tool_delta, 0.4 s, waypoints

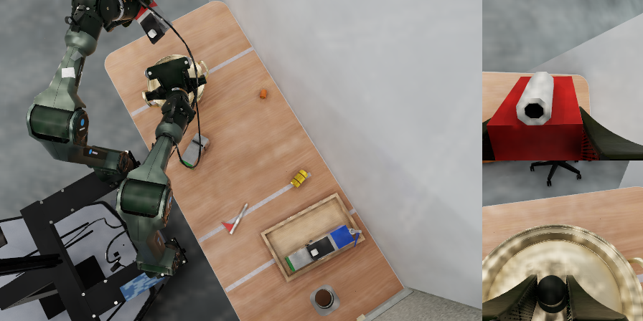R -192 992 446, -22 69 69, 95 -1 31, 23. L -261 858 590, 22 79 57, 77 -50 40, 48. Camera 1102, 0 98 20, 100 0 0

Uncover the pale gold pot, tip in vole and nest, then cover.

R489499508500499500477 L500500500501499500456
